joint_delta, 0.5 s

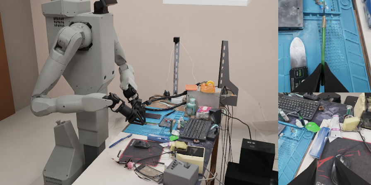R joints 26 -19 -2 126 -11 -46 13, 446 -233 140, 75 25 -61, 31 -95 -1, 32. L joints 9 35 -62 -116 74 19 -58, 383 -16 42, 58 -25 -78, -14 -97 21, 6. Camera 975 -1712 894, -33 88 -34, 94 35 0

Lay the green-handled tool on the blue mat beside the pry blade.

R500500500500500500500501 L422476549499470474501494
